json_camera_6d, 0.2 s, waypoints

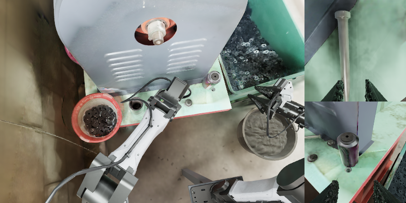R 359 -31 683, -68 -49 55, 68 -71 19, 39. L 53 2 783, 7 -11 99, 77 64 2, 26. Camera 801, 0 -25 -97
{"right": {"position": [0.359, -0.031, 0.683], "rotation": [-0.293, -0.502, -0.814, 0.676, -0.711, 0.195], "gripper": 0.039}, "left": {"position": [0.053, 0.002, 0.783], "rotation": [0.633, -0.764, -0.125, 0.771, 0.637, 0.017], "gripper": 0.026}}

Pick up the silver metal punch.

{"right": {"position": [0.359, -0.031, 0.683], "rotation": [-0.292, -0.503, -0.813, 0.676, -0.710, 0.196], "gripper": 0.039}, "left": {"position": [0.049, -0.005, 0.787], "rotation": [0.639, -0.759, -0.126, 0.768, 0.640, 0.042], "gripper": 0.025}}
